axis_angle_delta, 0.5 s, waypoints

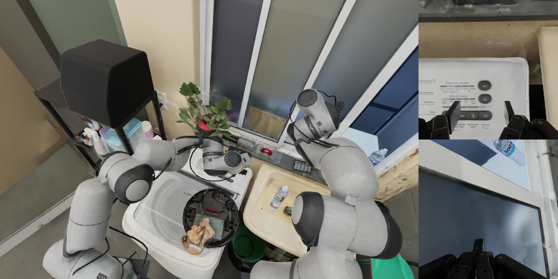R 714 -556 635, 48 -56 -67, -65 28 -70, 0. L 556 -175 310, 40 -14 -91, -34 -94 0, 61. Camera -51 -57 1315, 63 4 -78, 10 -99 3

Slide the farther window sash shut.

right position: 1.9 -6.0 1.2; rotation: -0.19 -0.85 0.49 4.2; gripper: 0.0
left position: 0.0 0.0 0.0; gripper: 6.1
